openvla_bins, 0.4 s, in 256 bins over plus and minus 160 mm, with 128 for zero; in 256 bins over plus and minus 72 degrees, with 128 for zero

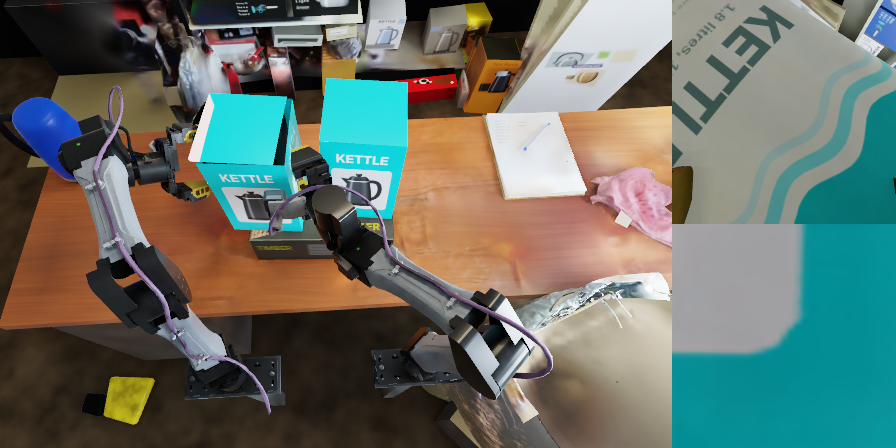R -72 -110 809, -43 -74 52, -4 -56 -83, 89. L -257 -128 800, 79 -24 56, 2 -91 -41, 88. Camera 966, -1 -46 -89

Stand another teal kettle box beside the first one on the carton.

128 128 128 128 128 128 242 128 128 128 128 128 128 243
